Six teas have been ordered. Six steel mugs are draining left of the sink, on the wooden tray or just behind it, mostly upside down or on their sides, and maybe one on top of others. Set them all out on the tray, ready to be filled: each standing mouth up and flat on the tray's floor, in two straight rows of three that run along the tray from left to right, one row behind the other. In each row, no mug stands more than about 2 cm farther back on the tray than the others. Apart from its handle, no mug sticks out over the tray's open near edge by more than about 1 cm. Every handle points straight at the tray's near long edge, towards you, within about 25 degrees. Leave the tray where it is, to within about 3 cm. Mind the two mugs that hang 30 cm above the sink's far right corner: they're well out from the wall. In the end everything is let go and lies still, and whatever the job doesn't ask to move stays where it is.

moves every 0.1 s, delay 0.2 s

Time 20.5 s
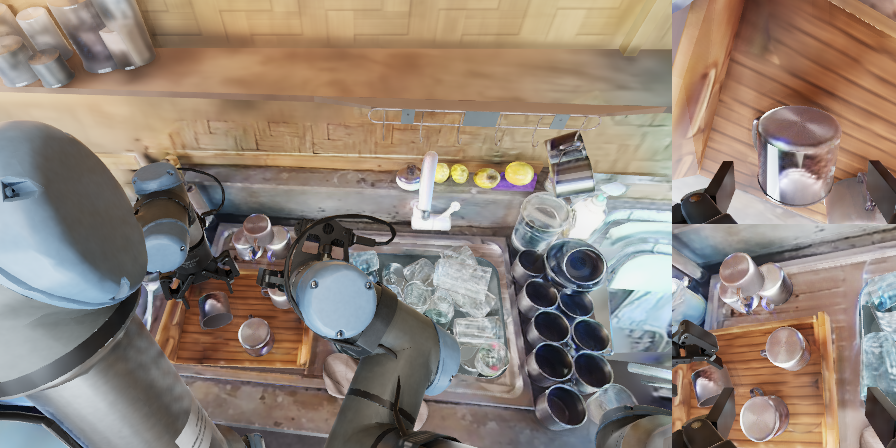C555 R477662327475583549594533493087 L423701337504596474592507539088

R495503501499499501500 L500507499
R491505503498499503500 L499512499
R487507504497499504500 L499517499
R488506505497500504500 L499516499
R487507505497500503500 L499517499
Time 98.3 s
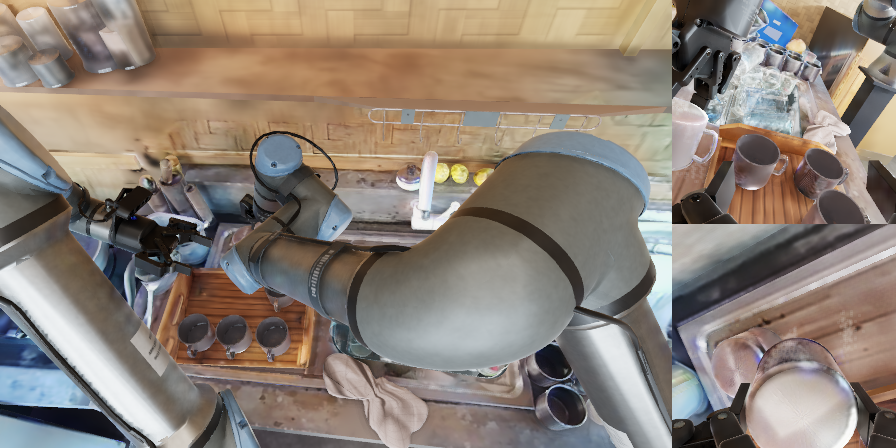C555 R451696375473595514584531455068 L427676349593528475485464408088

R495490487507491510490 L501502501508500499500
R494490487507491510490 L501503501508500499500
R495490487507492510490 L501503500508500499500
R495489487507492510490 L500503501508500498500
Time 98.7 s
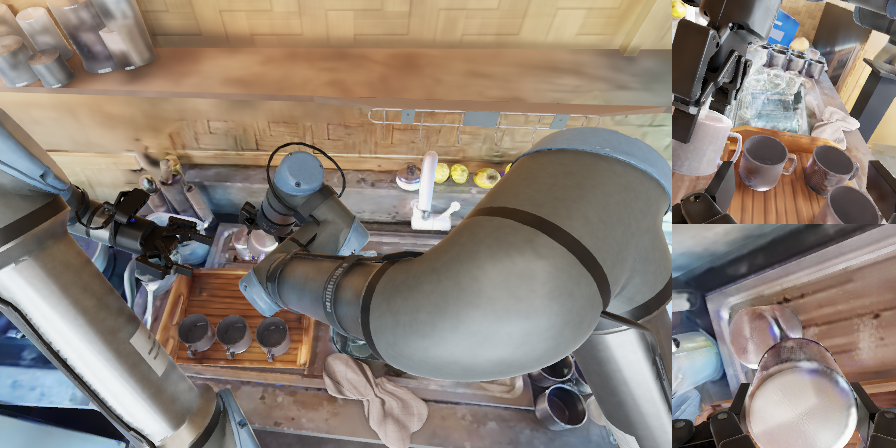C555 R449693370459589519583545468068 L428677350593529477485473405088

R495489486508492510490 L501502501508500499500
R495490487508491510490 L501502501507500499500
R495490487507491510490 L501502500507500499500
R495489487507491510490 L500502501507500499500
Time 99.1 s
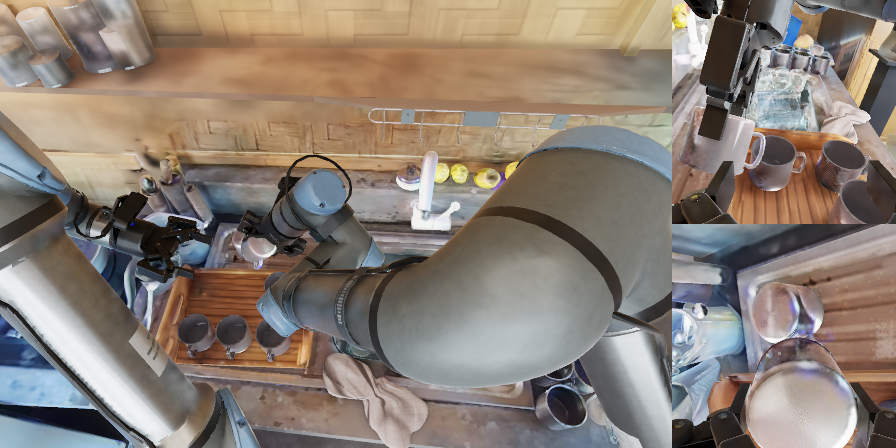C555 R448690364445581522579559483068 L428678350593530480484484403088

R496491486507491510490 L500503501508500499500
R496492488507492510490 L500502501508500499500
R497492489506492509490 L501502500507500499500
R497492490506493508490 L501502500506500500500
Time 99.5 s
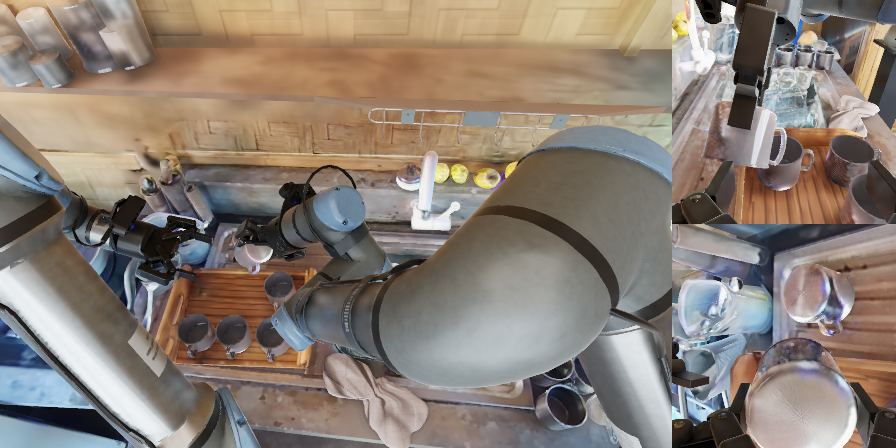C555 R446687360434572522573568495068 L428678350594530482484492402088

R498493491505494506490 L501502501505500500500
R497493491505494508490 L502498502503500500500
R497491489506492509490 L503494503
R496489488507491510490 L505491504
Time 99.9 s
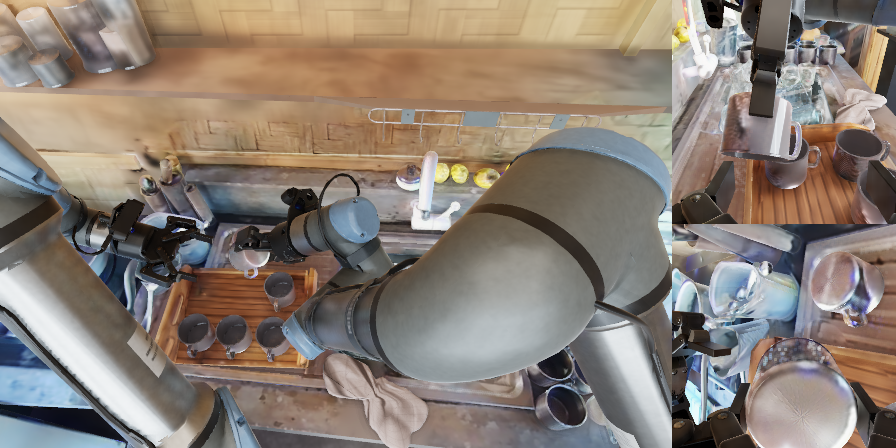C555 R445684356426564520566575506068 L428679350594531485484499401088

R497488488507491510490 L506490504
R497488488507492510490 L506490504
R497489488507491510490 L505491504
R498493492505494506490 L503494503
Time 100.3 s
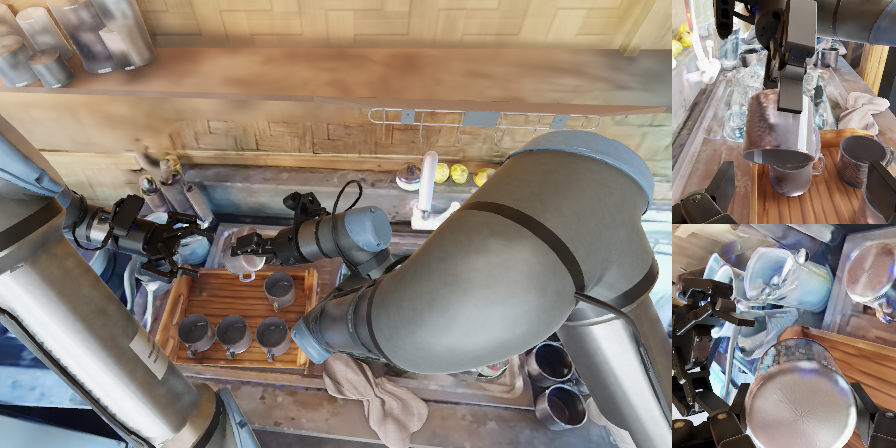C555 R444680352416552517555581519068 L430676351594531485484500401088

R499497498502498503490 L502497502
hold
hold
hold
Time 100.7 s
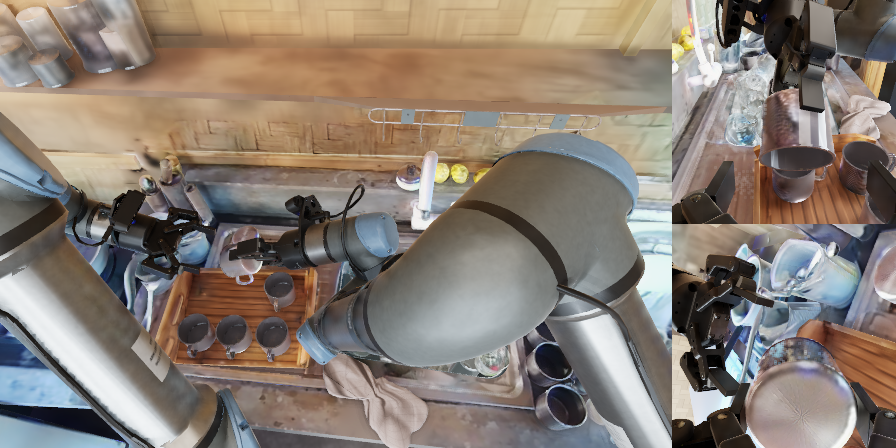C555 R443678350412545514548584526068 L431674352594531485484500401088

hold
L517506498
L547516492
L560519488500500499500
L540512492
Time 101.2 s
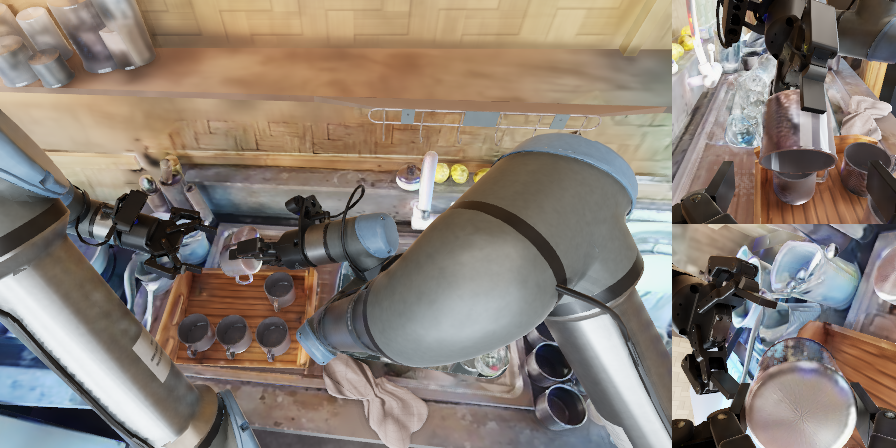C555 R443678350412545514548584526068 L434675352594531485484500401088

L512504498
L500501500
hold
hold
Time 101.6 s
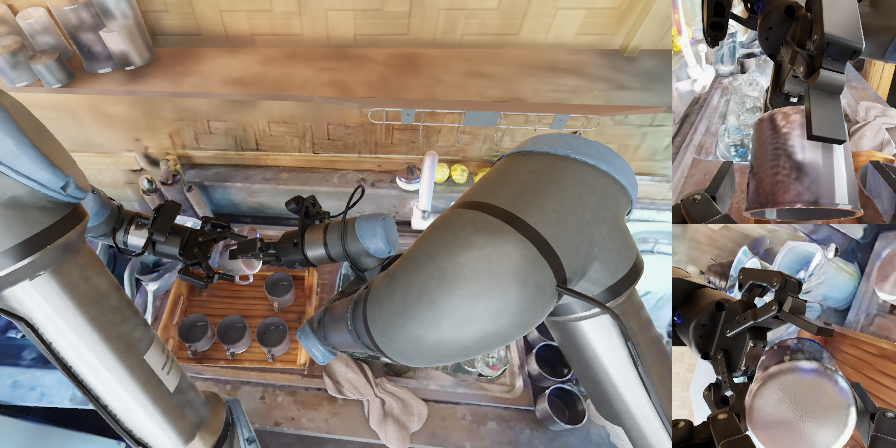C555 R443678350412545514547584526068 L447679350594530485484500401088

L500500499500500500484
L500500499500500500484
L500500500500500500460
L499500500500500500464
L499500500500500500465
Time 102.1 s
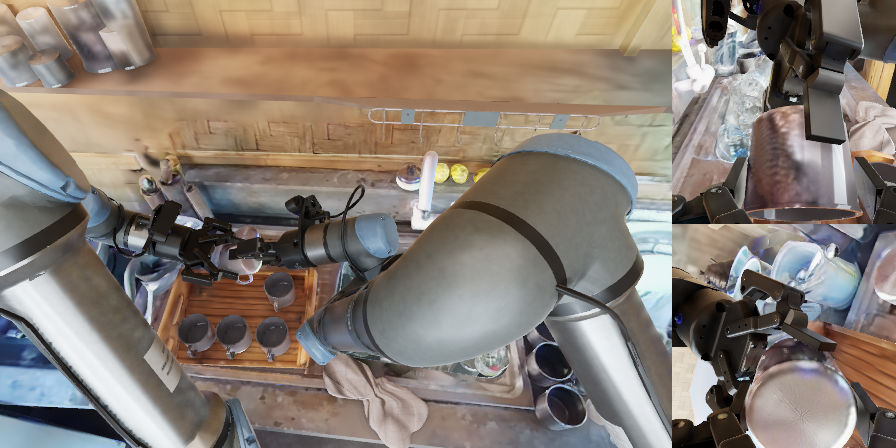C555 R443678350412545514547584526068 L447679349594530485484500401072

L500500500500501500469
L500500500500500500469
L500500500500500500469
hold
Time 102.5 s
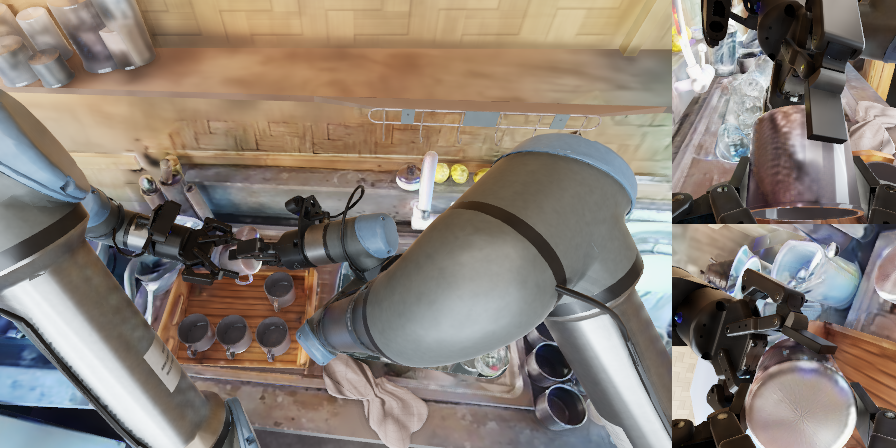C555 R443678349412545514547584526068 L447679349594530485484500401067

hold
hold
R500500500500500500520
R500500500500500500520
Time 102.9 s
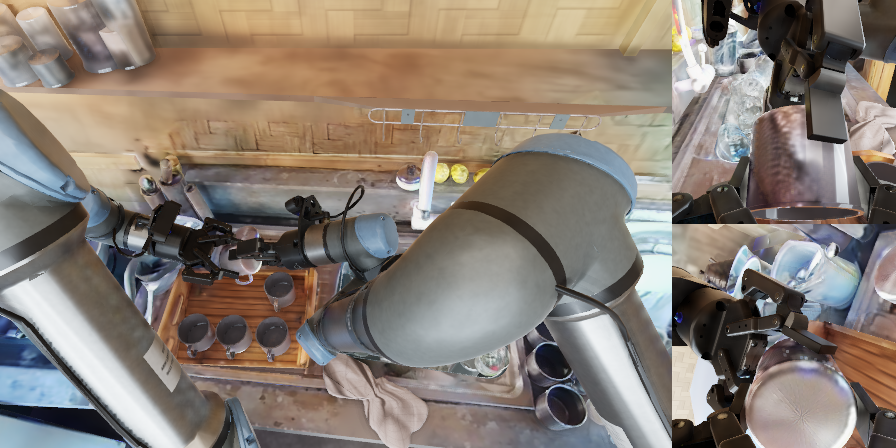C555 R443678349412545514547584526068 L447679349594530485484500401067

R506497499500500500520 L495499501
R510494498500500500514 L490497502
R514492497 L485499502499498508490
R513491497 L485503501496496516490
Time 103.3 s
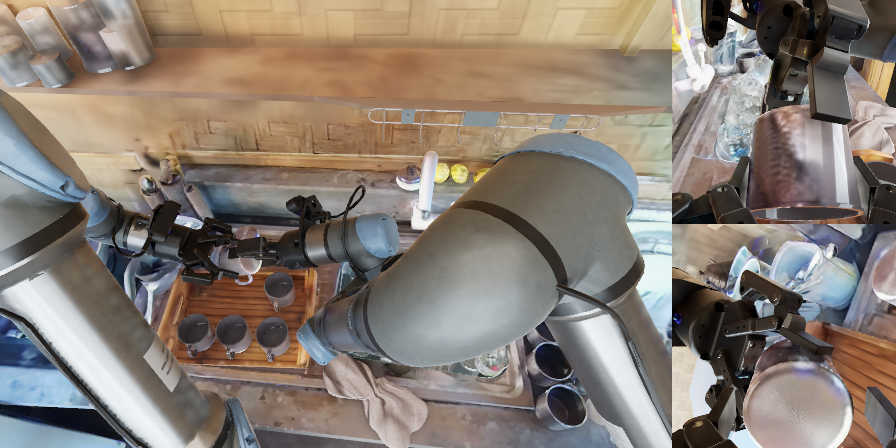C555 R444678350412545514548584526087 L446679349594530485484500401067

R514491496 L487506500495495522490
R514491495 L488506500495495521490
R513493494 L490507500495495521490
R512496493 L490507500495494521490
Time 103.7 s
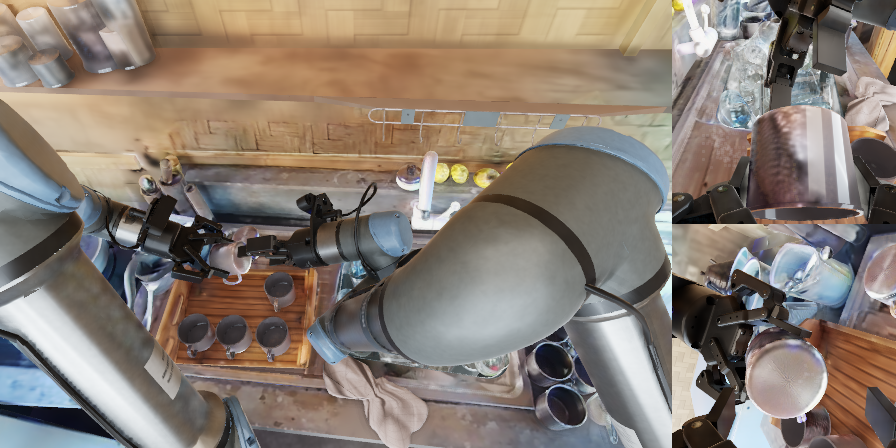C555 R449676349412546514548584526087 L440680350587547487489493401067

R508497494 L490507500495494521490
R505498495 L490507499495495521490
R503498496 L490507499494495521490
R503499495 L491507499494495522490
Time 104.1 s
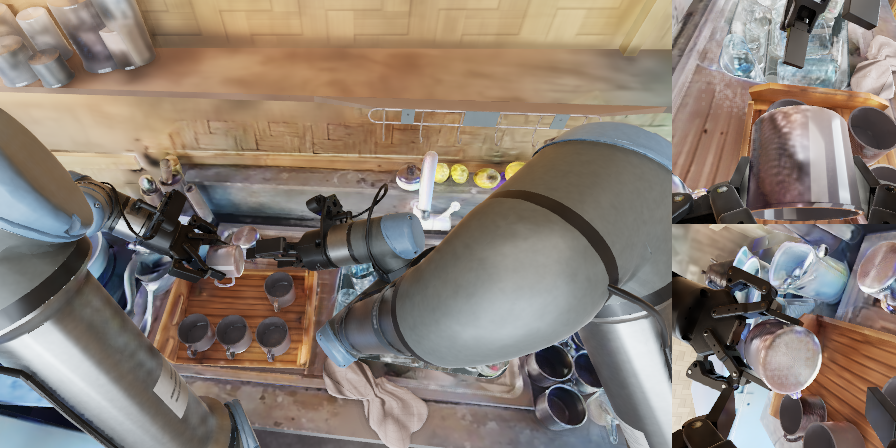C555 R453675347412546514548584526087 L436683350573568489499485401067

R503499496 L490507500495495522490
R503499496 L490507500495495522490
R503499496 L490507499495495521490
R504498495 L490507499495494521490
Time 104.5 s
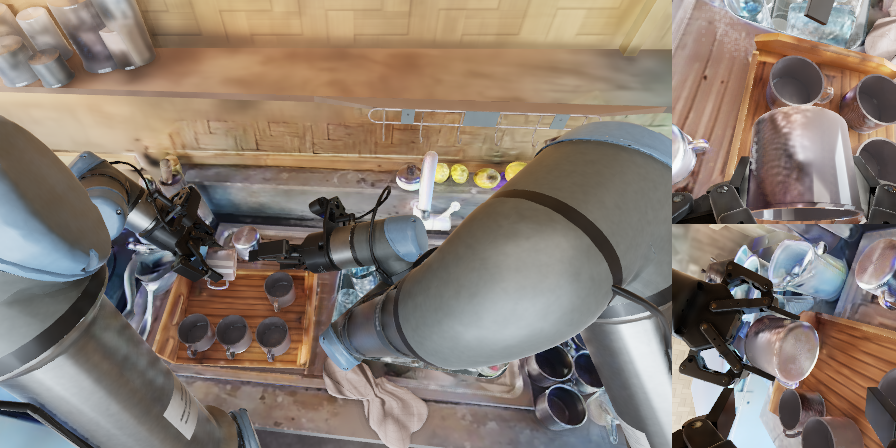C555 R455675345412546514548584526087 L432686350552584488510479403067

R504498495 L490507499495495521490
R504498495 L490507499495495521490
R503499496 L490506499495495521490
R503499496 L489507500495494522490
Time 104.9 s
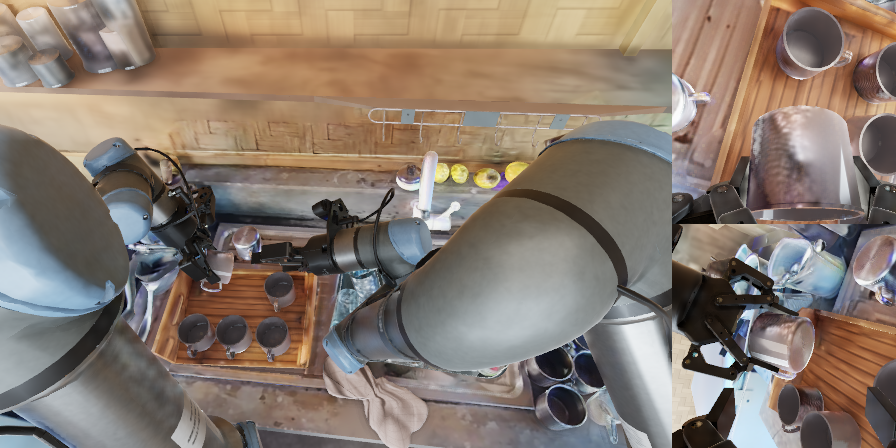C555 R456675344412546514548584526087 L428688349529594484522477405067

R503499496 L489507500495494522490
R503499495 L490507500495495521490
R503499495 L490506500495495521490
R503499496 L490507500495495521490
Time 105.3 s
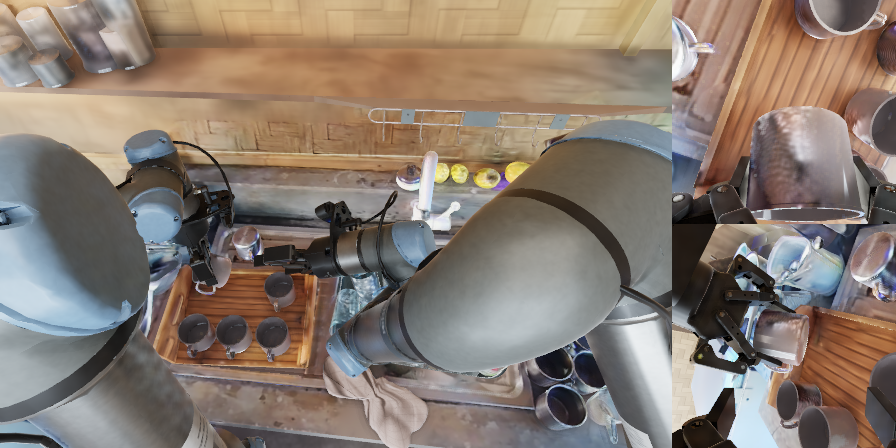C555 R457675343412546514548584526087 L424691349504598479535479409067

R503498496 L490507500495495522490
R503498496 L490508499495495521490
R504498495 L491508499495495521490
R504499495 L492509499495495521490
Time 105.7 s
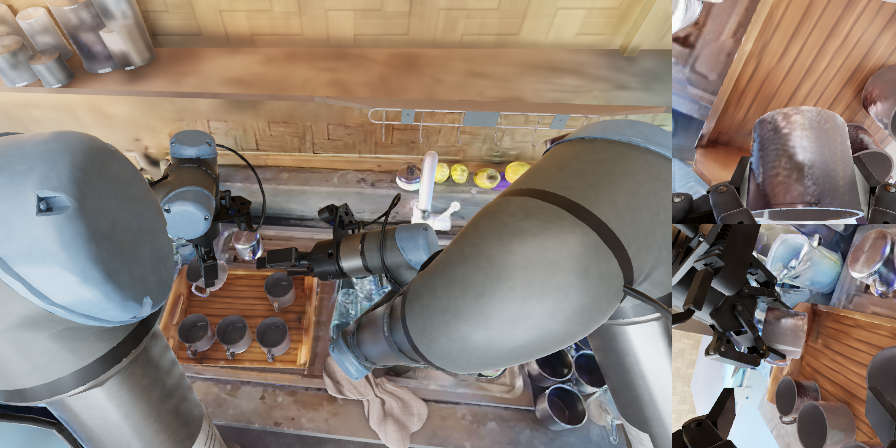C555 R459675342412546514548584526087 L420693348476593472547485413067

R503499495 L493509499495495522490
R503499496 L494509499495495522490
R503499496 L495511499495495520490
R503499496 L496514500495495519490
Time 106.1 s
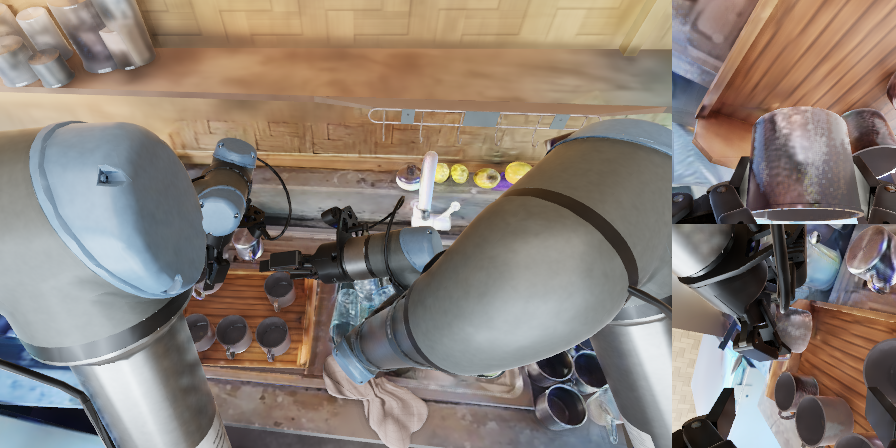C555 R460676340412546514548584526087 L417696348457583465554493416067

R503499495 L497516500497497512490
R503498495 L499517500499499505490
R504499495 L500517500
R503499496 L501518499
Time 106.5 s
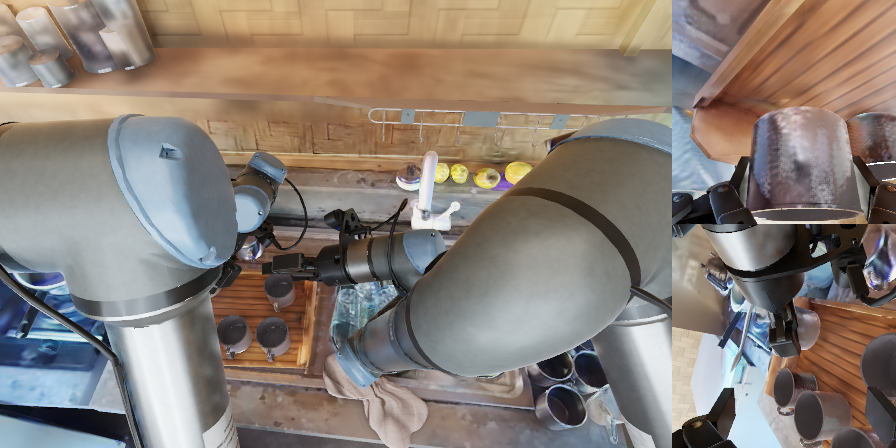C555 R462676339412546514548584526087 L415701348443571459559501419067

R504499496 L500518499
R503499496 L500514499
R504499495 L500510499
R503499496 L500504499499499500514
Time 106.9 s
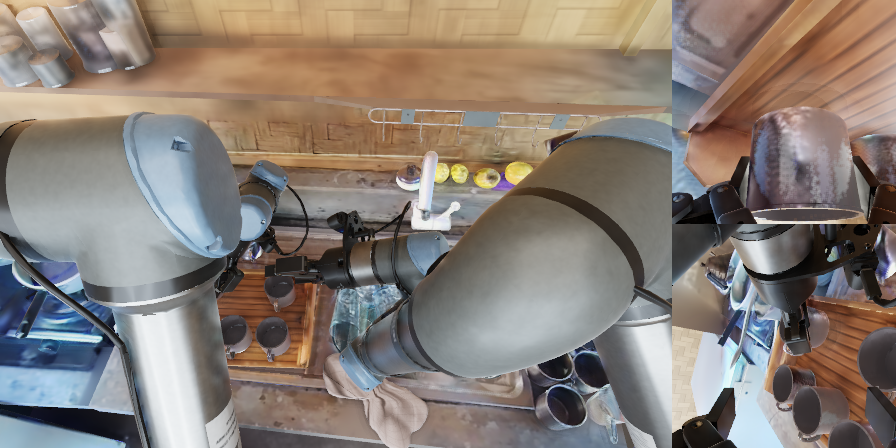C555 R463676338412546514548584526087 L415707348443571459559500419067

R503499495 L500502499499499500512
R503498496 L501501500499500500512
R503499495 L501501500500500500508
R503499495 L500496500
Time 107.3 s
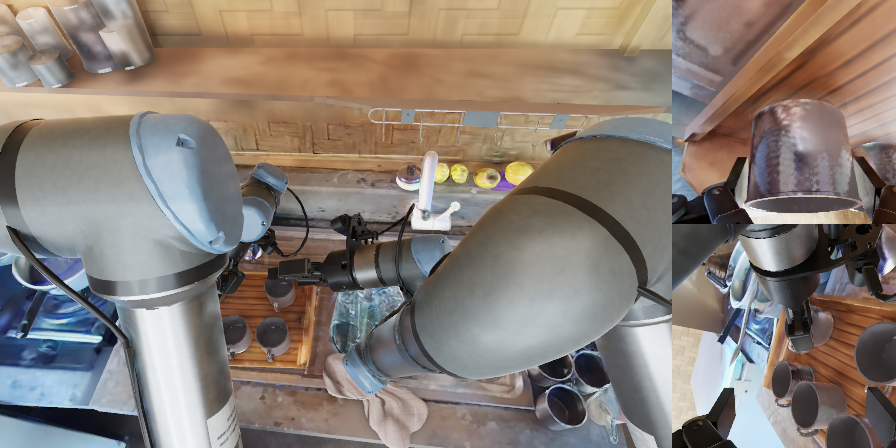C555 R464676337412546514548584526087 L415708348443571458560500420076

R504499495 L500492500
R503499496 L500489500
R505495494 L500487500
R507492492 L500484500
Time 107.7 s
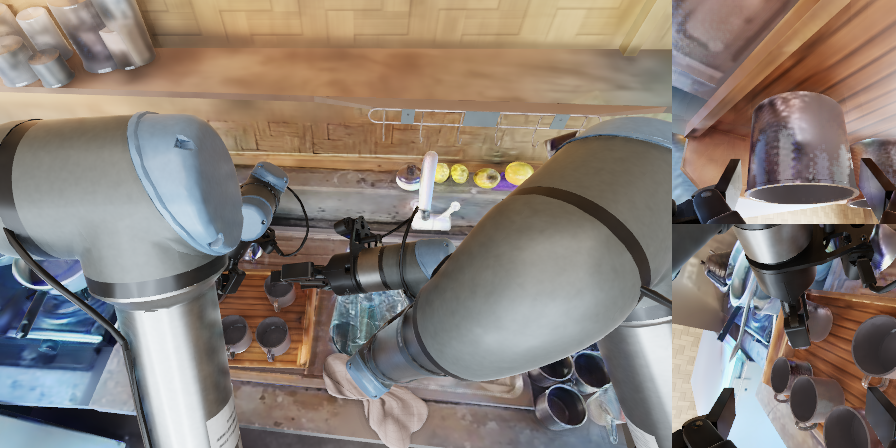C555 R466676335412546514548584526087 L415706348443571458560500420080

R510489489 L500482501
R510489490 L500482501
R510489490 L500482501
R509490491 L500483500
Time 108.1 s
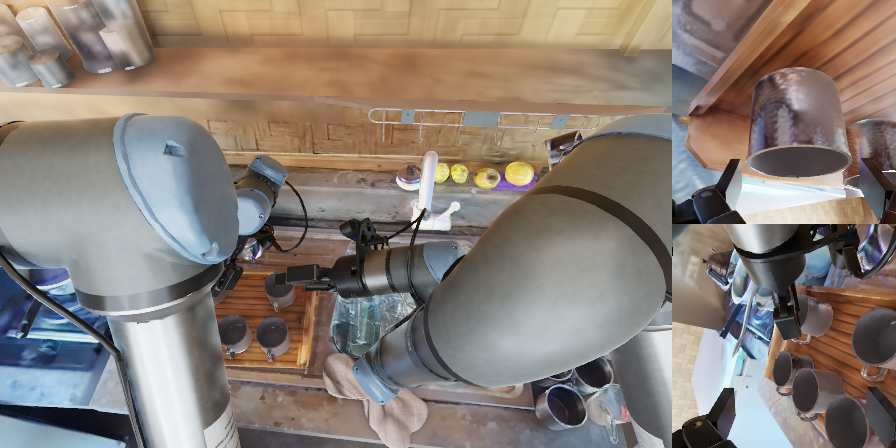C555 R469674332412546514548584526087 L415701347443571458560500420080

R505493494 L500489501
R502496497 L500495501
R500498499
hold
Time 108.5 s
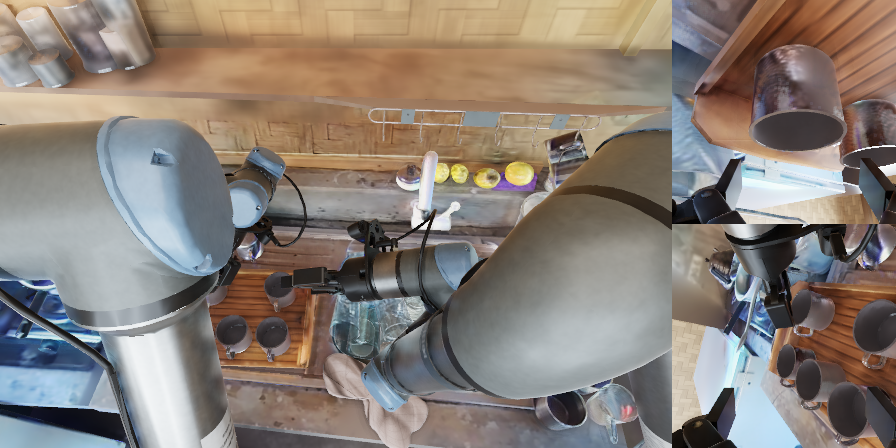C555 R471671330412545514548584526087 L415696348443571458560500420080

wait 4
L502503502502498499500
L508511509508492495500
L517521520517485490500
L525528533524478485500
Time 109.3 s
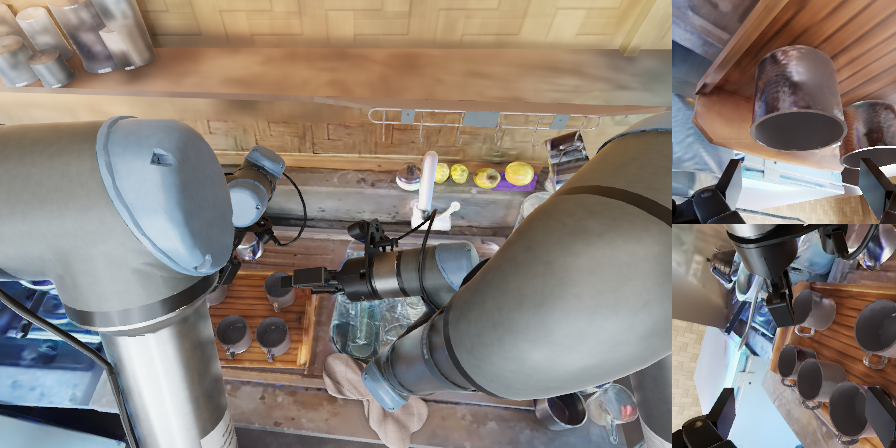C555 R472671330412545514548584526087 L416697348445572458561501421080

L530528544528475482500
L532522554529474479500
L531513560529476478500
L527506557526479479500
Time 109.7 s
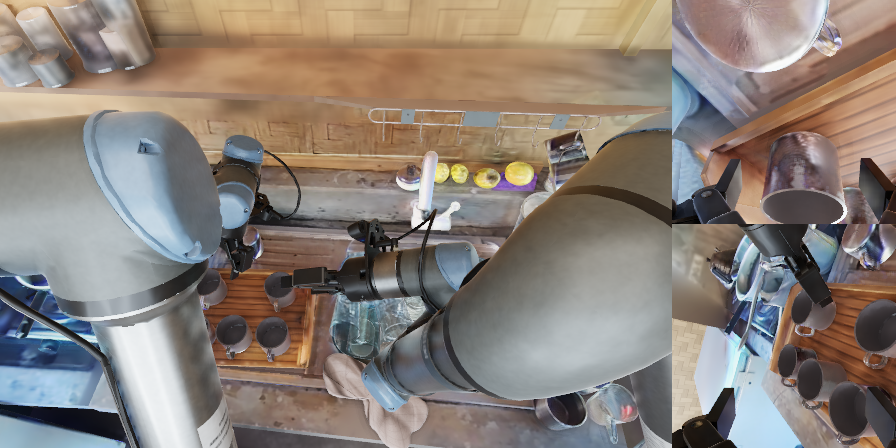C555 R472671330412545514548584526087 L425705361470591471581508441080

L520500547520484483500
L513498530512490489500
L506499513505496495500
L502501503
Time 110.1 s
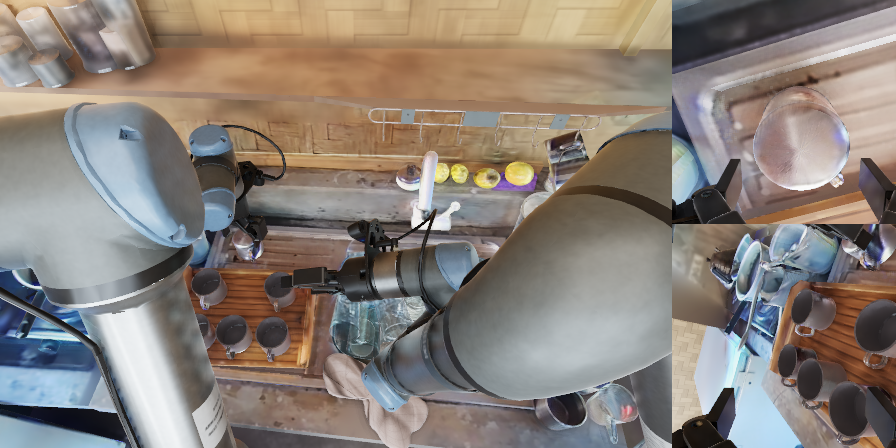C555 R472671330412545514548584526087 L434706382499600499594501466080

hold
L500502499
L500502499
L500502499
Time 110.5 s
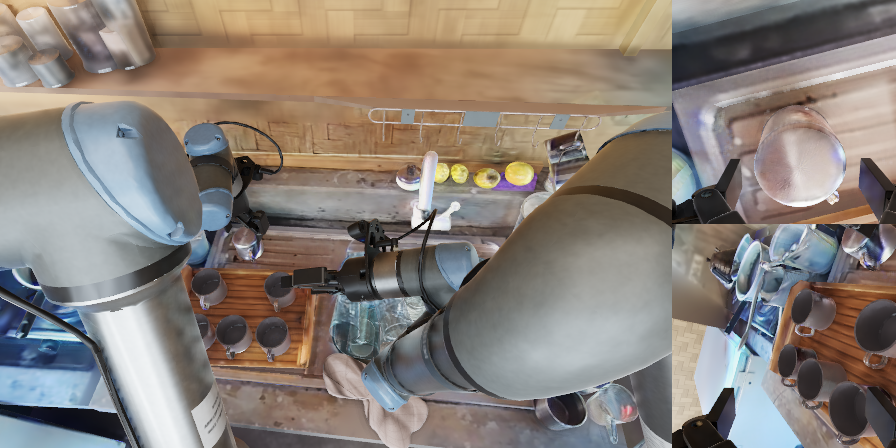C555 R472671330412545514548584526087 L435706383500600500594500467080

L500502499
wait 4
L500502500
L500503500
L500504500
L500503500
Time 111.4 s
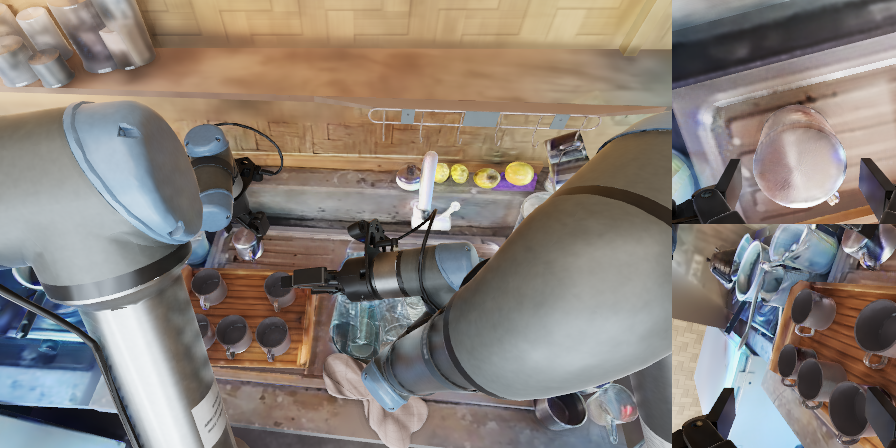C555 R472671330412545514548584526087 L435707383500600500594500467080

L500503499
L500503499
L500503499
L500503500
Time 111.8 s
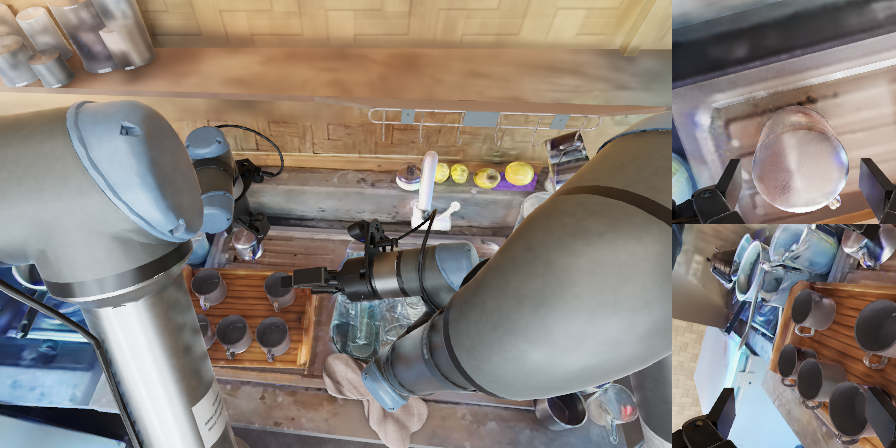C555 R472671330412545514548584526087 L435708382500600500594500467080

L500502500
L500503500
L500503500
L500503500
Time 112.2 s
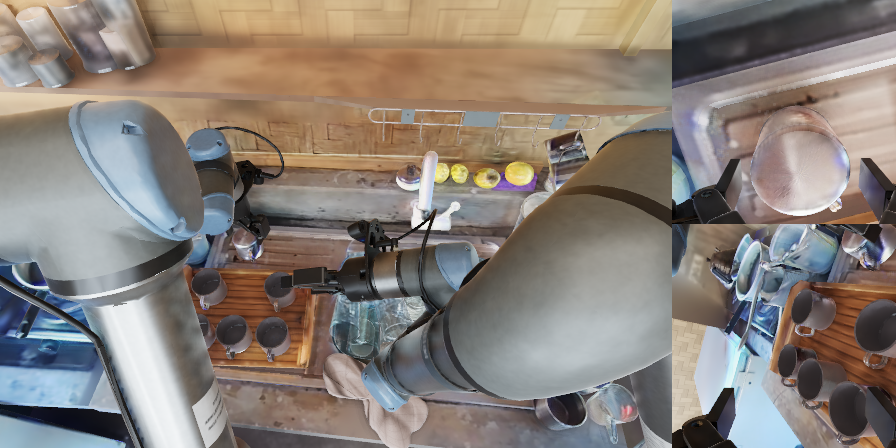C555 R472671330412545514548584526087 L435709382500600500594500467080

L500502500
L500502500
L500502500
hold
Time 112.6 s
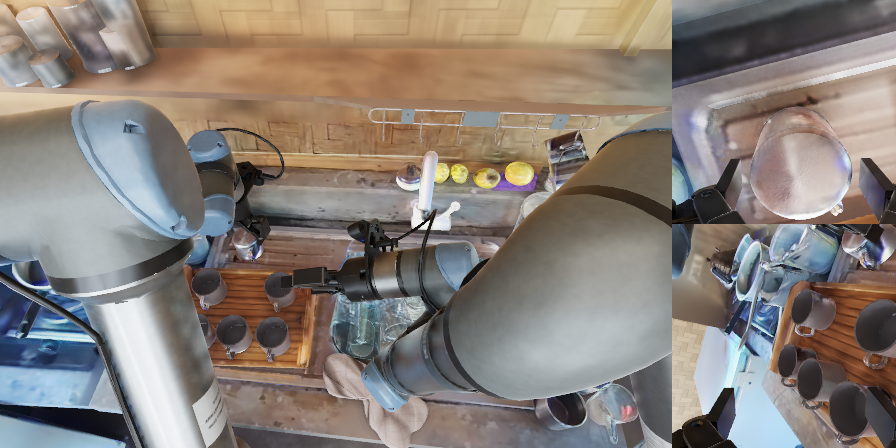C555 R472671330412545514548584526087 L435710382500600500594500467080

hold
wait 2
R498500501504499500500 L500505500
R496499502507498500500 L500510500
R495499503510497500500 L500511500
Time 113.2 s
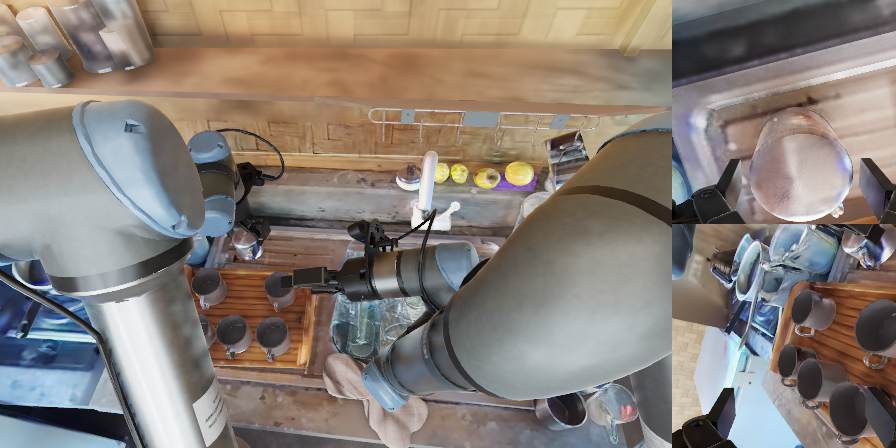C555 R471671330412545514547584527087 L435711382500600500594500467080

R496500503509497500500 L500507500
R496500503509498501500 L500503500
R496500504509498501500
R495500504509498501500 L500500500500500500460
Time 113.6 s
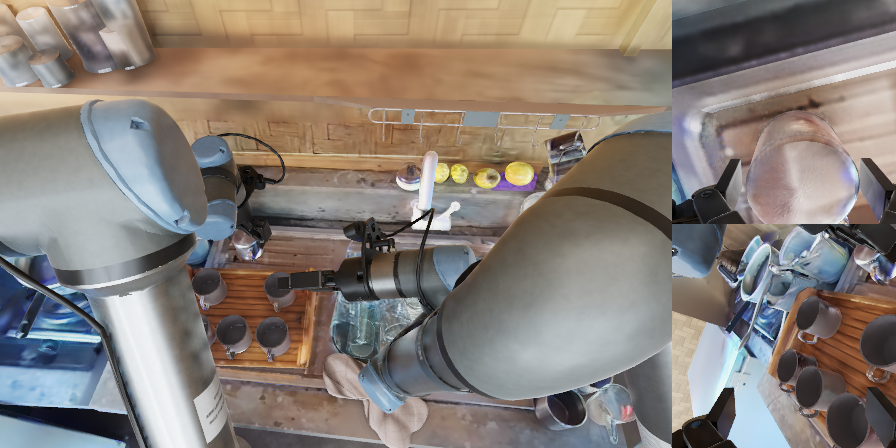C555 R470670331411543517546580539087 L435714382500600500594500467080

R496500504510498500500 L500500500500500500460
R495500503510498500500 L500500500500500500460
R496500503510498500500 L500498499500500500470
R495500503507498500500 L500492500500500500470
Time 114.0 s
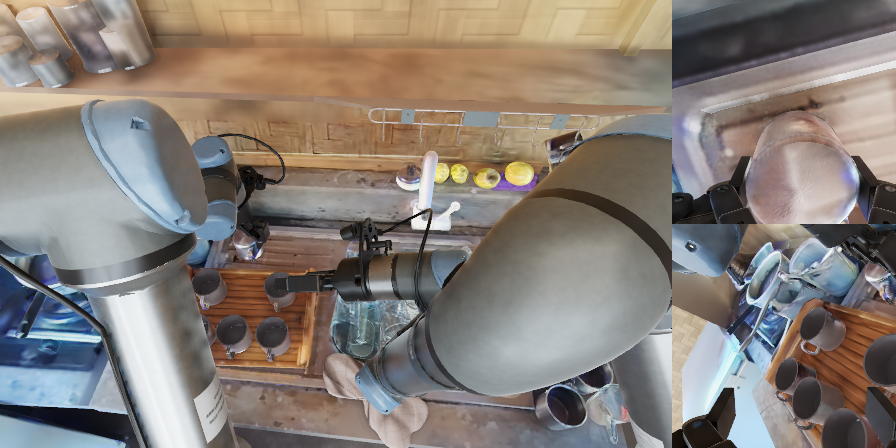C555 R468670332410540519544576548087 L435714382500600500594500467067

R496500504505499500500 L500486500500500500470
R495499504503500500500 L500481501
R496500503503500500500 L500481502
R495500503503499500500 L500481502
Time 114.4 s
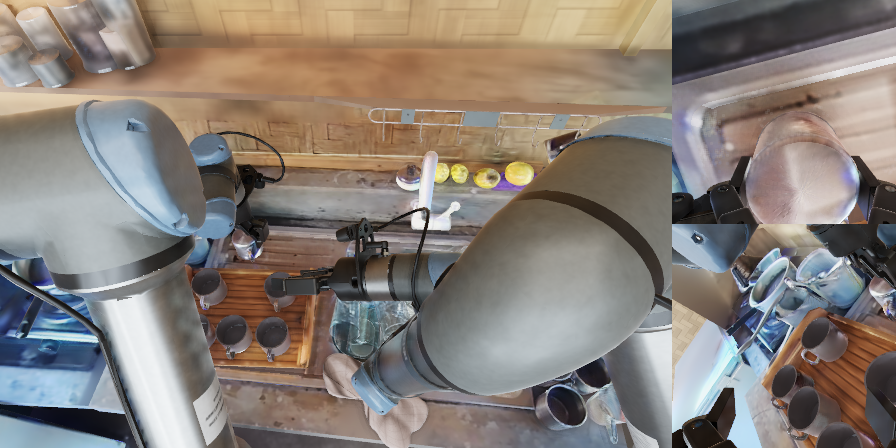C555 R467669333410538521543571555087 L435711382500600499594500467067

R496500503503499500500 L500482502
R496500503503499500500 L500482500
R496500503503500500500 L500482498
R495500504503500500500 L500482497
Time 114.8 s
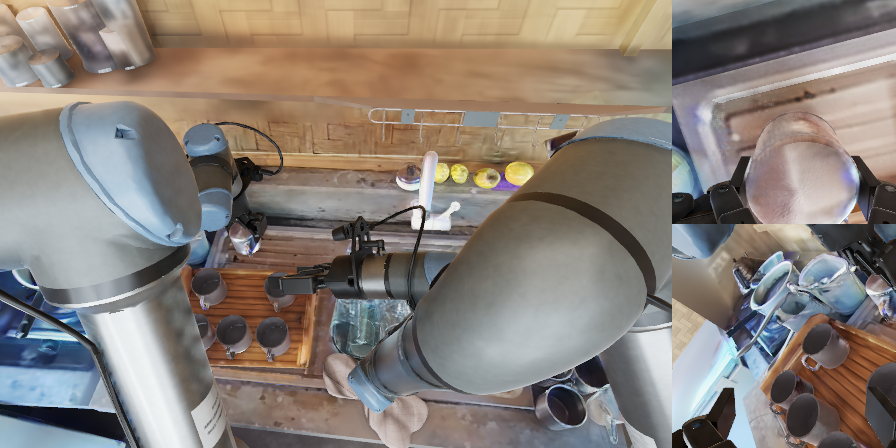C555 R465669334410537521542569558087 L435705382500600500594500467067

R495500503503500500500 L499482496
R496500503503499500500 L499482497
R496500503503499500500 L500483497
R496500504503499500500 L500484495
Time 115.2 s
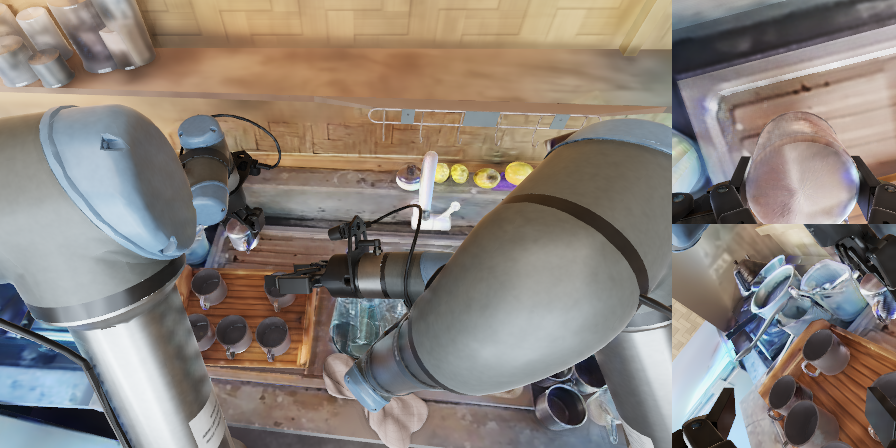C555 R464668335410536522542567561087 L435699381500600500594500467067

R496500504503500500500 L500485492
R496500503504500500500 L500485490
R496500503504500500500 L500486490
R496500503503499500500 L500485490
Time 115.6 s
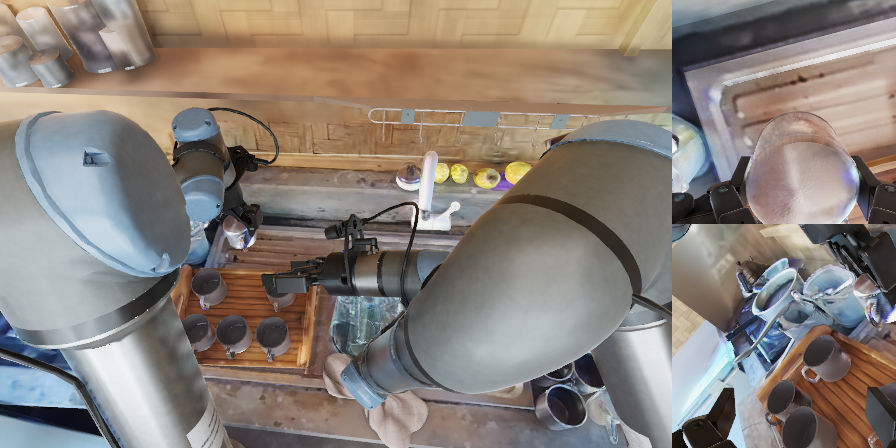C555 R462667336409535523541565564087 L435694379500600500594500467067

R495500503503499500500 L500486490
R495500503505499500500 L500486490502504496490
R496500504508499500500 L500486491504507491490
R496500504510499500500 L501486491506512485490
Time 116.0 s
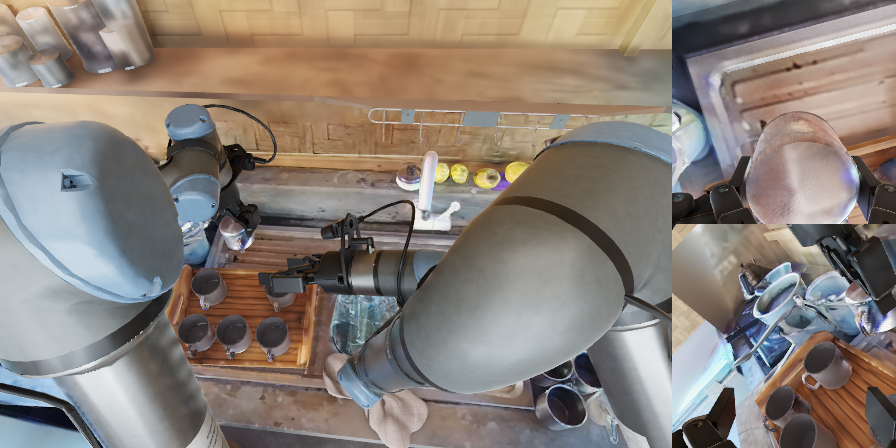C555 R461667336409534524541562567087 L435689375501600500594499467067

R496500503510499500500 L502486492506513483490
R495500503509499500500 L502487491506514482490
R495500503509499500500 L501486491506514483490
R495500504509499500500 L501486490507514483490
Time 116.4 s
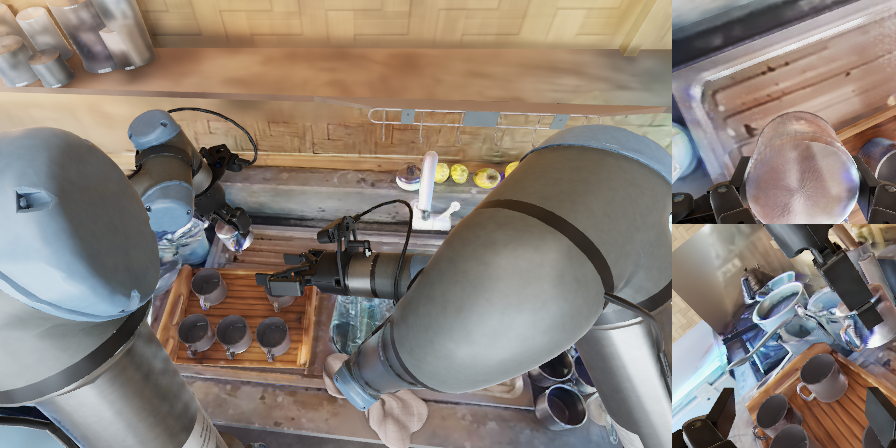C555 R459666338409531526540554574087 L435685371519598505587486453067

R496500503510499500500 L501486490507514483490
R496500504510499500500 L502487490507514482490
R496500503510499500500 L502487491507515482490
R495500504510499500500 L502486491507515482490
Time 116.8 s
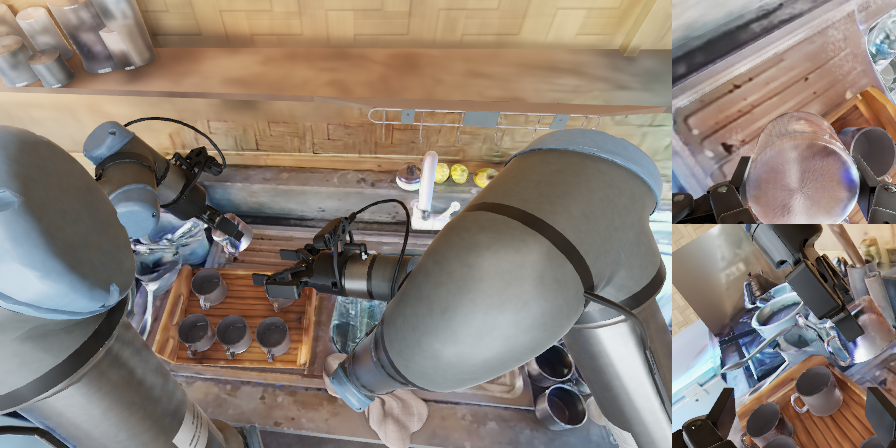C555 R458666339408528528538545581087 L436680368541591507573473437067

R496500503509499500500 L501486491506514483490
R496500503509499500500 L500486491506514483490
R496500503509499500500 L500487491506514483490
R495500504510499500500 L500486491507514482490
